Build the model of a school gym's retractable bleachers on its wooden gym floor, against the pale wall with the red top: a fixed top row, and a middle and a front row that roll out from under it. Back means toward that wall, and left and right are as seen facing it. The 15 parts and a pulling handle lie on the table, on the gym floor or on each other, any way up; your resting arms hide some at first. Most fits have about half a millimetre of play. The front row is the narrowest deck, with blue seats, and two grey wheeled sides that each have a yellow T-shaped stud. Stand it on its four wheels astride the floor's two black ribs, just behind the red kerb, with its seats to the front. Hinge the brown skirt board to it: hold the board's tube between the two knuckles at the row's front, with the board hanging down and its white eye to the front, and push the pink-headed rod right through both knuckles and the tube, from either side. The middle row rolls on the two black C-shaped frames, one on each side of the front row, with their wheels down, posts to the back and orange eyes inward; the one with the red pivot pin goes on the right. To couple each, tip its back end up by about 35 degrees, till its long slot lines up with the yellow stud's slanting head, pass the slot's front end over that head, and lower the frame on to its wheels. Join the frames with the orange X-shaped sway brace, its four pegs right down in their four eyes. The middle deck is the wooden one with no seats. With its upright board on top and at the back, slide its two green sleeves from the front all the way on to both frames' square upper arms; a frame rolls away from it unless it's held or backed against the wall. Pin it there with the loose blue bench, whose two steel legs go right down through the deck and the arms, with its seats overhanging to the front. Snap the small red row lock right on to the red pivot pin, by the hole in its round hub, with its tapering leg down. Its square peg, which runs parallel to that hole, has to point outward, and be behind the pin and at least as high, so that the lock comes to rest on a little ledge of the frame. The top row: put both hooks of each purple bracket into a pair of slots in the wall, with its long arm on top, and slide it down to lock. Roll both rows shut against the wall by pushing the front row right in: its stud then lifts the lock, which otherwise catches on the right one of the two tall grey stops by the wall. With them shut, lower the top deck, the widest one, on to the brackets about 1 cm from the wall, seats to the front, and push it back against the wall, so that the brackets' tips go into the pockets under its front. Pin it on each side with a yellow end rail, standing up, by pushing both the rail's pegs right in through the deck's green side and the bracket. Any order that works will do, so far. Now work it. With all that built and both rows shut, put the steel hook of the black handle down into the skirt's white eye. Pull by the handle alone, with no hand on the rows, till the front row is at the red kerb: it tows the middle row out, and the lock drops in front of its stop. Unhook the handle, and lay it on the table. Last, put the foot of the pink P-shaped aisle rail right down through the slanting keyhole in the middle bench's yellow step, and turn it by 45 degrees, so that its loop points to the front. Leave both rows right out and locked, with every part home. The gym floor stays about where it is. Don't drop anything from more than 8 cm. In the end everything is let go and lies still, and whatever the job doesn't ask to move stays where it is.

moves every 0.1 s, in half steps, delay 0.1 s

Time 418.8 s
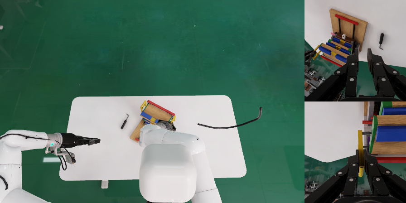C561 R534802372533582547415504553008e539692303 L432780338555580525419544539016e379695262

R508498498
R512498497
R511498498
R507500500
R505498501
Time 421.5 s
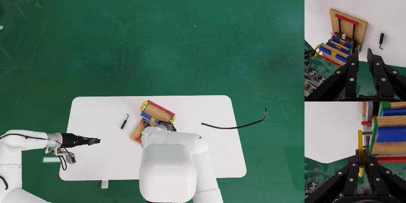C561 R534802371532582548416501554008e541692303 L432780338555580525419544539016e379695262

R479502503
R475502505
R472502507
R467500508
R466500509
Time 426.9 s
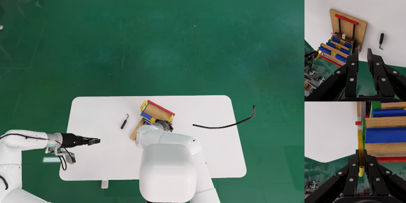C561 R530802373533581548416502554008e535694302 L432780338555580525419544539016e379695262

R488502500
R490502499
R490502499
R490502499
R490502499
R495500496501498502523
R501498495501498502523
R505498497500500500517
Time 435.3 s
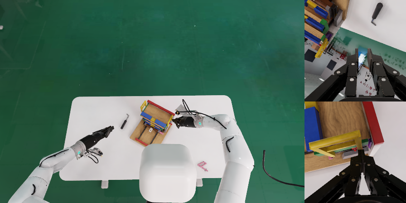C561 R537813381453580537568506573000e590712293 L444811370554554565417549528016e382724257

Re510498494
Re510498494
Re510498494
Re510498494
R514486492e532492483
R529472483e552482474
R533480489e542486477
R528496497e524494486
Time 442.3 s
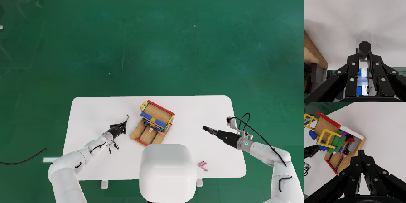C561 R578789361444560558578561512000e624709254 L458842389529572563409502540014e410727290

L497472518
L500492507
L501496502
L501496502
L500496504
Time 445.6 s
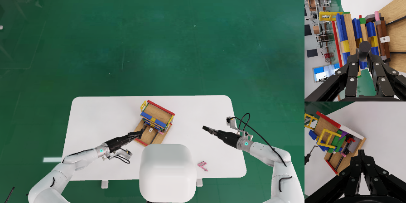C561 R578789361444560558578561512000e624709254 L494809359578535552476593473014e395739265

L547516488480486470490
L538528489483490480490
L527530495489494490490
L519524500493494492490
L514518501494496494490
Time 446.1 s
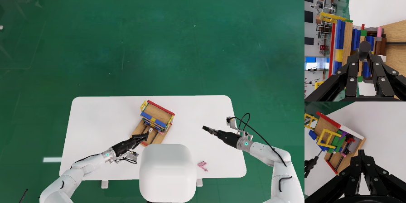C561 R578789361444560558578561512000e624709254 L500815358578531554490592462014e401747264

L512514497495498496490
L509510499
L507512500497498499490
L507512500
L507512500497498499490
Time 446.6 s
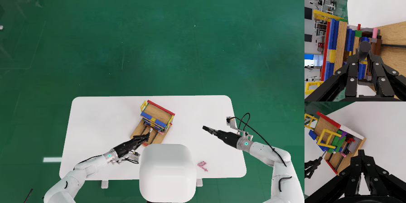C561 R578789361444560558578561512000e624709254 L501818358578532555491591460014e404749264

L505510501
L504504502
hold
hold
hold
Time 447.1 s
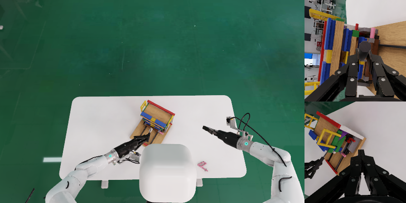C561 R578789361444560558578561512000e624709254 L502819358577532555491591459014e405750264

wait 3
L500502500
L501504502
L501508502
L502510499
L502512499
L502512499
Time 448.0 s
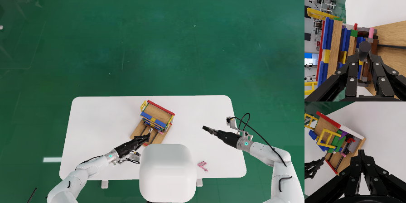C561 R578789361444560558578561512000e624709254 L502821358577532555492591459014e406751264

L502510499
L502510499
L500510500
L502510499
L502510499
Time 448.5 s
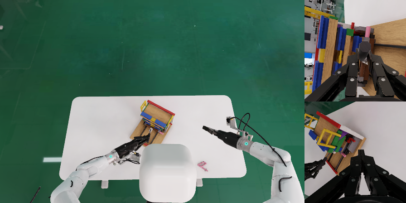C561 R578789361444560558578561512000e624709254 L502824358577532555492591459014e409752265

L502510499
L502506499
hold
hold
hold
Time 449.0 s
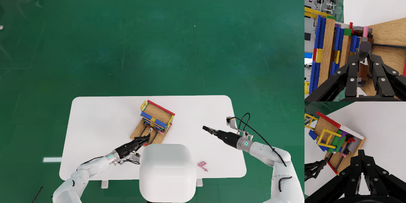C561 R578789361444560558578561512000e624709254 L502825358577532555492591459014e410753265

hold
L497500495
L494502490
L491502489
L489502490
L488500488
L489500490
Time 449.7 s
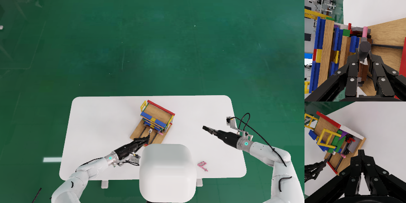C561 R578789361444560558578561512000e624709254 L500825356578532555492591459014e409753263

L489502490
L490502487
L491502489
L488504488
L488502488
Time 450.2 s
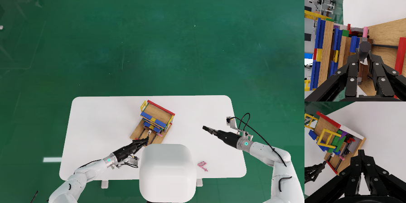C561 R578789361444560558578561512000e624709254 L499825353578532555492591459014e407753261

L491502489
L491502489
L490502487
L490502487
L490502487
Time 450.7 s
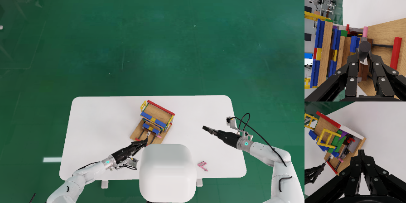C561 R578789361444560558578561512000e624709254 L497825350578532555492591459014e405752259

L490502487
L491502489
L491502489
L490502487
L491502489
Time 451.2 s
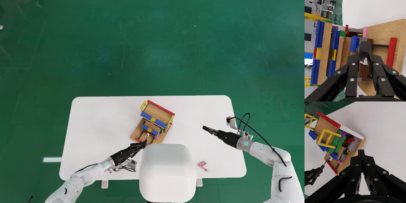C561 R578789361444560558578561512000e624709254 L496825348577532555492591459014e403752257

L491502489
L490500487
L490500487
L490500487
L490500487
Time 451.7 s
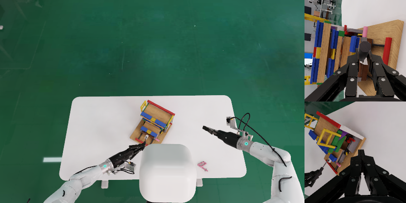C561 R578789361444560558578561512000e624709254 L494825345577532555492591459014e401751255

L491502489
L491502489
L490500487
L491500489
L493502488
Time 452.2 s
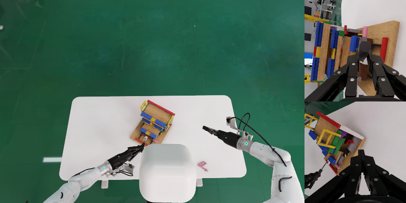C561 R578789361444560558578561512000e624709254 L492825343577532555492591459014e400751253

L492500486
L492502486
L490502487
L492500486
L493500488
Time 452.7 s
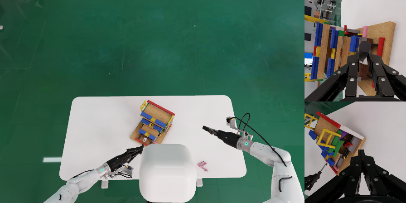C561 R578789361444560558578561512000e624709254 L491825340577532555492591459014e399751251

L490502487
L489502486
L490502487
L493502488
L493500488
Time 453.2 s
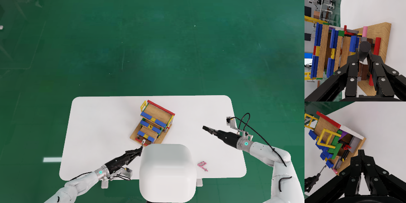C561 R578789361444560558578561512000e624709254 L489825337577532555492591459014e397750249

L493500488
L491502489
L492502486
L492502486
L490502487
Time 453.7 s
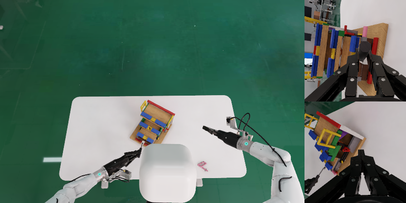C561 R578789361444560558578561512000e624709254 L488825335577532555492591459014e397750247

L493500492
L497500495
hold
hold
hold
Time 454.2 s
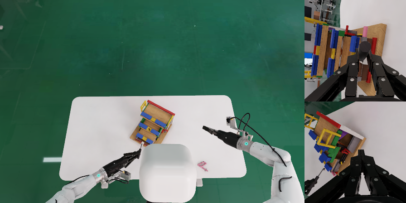C561 R578789361444560558578561512000e624709254 L487825334577532555492591459015e396749246

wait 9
L499498503
L500496504
L500490504
L499484503
L499486503
L498486501
L499484503
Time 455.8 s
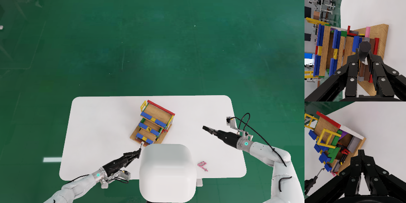C561 R578789361444560558578561512000e624709254 L487823334577532555491591459015e394747246

L498486501
L498488501
L498486501
L498484504
L496484505
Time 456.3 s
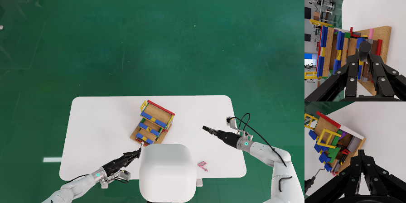C561 R578789361444560558578561512000e624709254 L487819333578532554491591459015e392745245

L496484505
L496482505
L497488507
L497494507
L499498505
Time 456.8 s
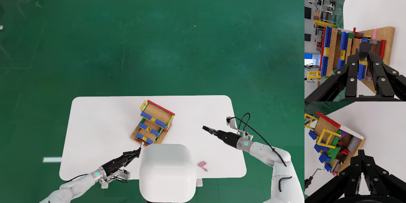C561 R578789361444560558578561512000e624709254 L487817333577532554491591459015e390743244

L499496505
L499496505
L499496505
L499496503
L499498503
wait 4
L499492498494498494490
L496484498489496490490
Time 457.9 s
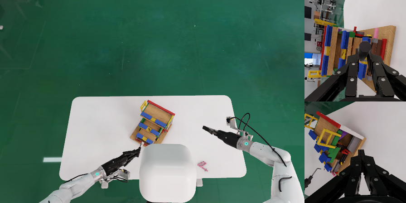C561 R578789361444560558578561512000e624709254 L487816334578532555493590457015e389742244

L492478498485492486490
L488474496480490482490
L486480492474490480490
L487484489472490480490
L489484493472490480490
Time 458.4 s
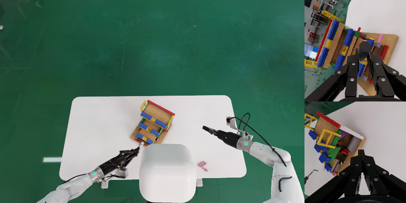C561 R578789361444560558578561512000e624709254 L485811333578530555513579440015e387739244

L490488494472490480490
L488490496472490480490
L490492494472488480490
L490494494472488480490
L490498492470488481490
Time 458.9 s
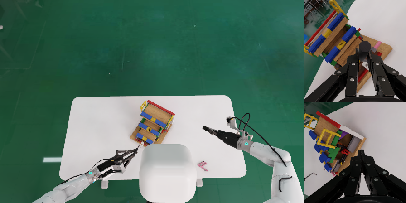C561 R578789361444560558578561512000e624709254 L482808331578529555534555423015e385735244

L490500494473488481490
L491498496472488480490
L491502493470488481490
L491502496471488482490
L491502496472488480490
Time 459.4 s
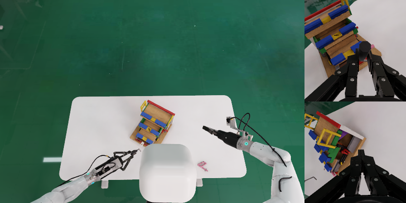C561 R578789361444560558578561512000e624709254 L480808330577530556552521417015e383733244

L491502496472488480490
L491504496471488482490
L491502496471488482490
L491504496473486481490
L491506496472486480490
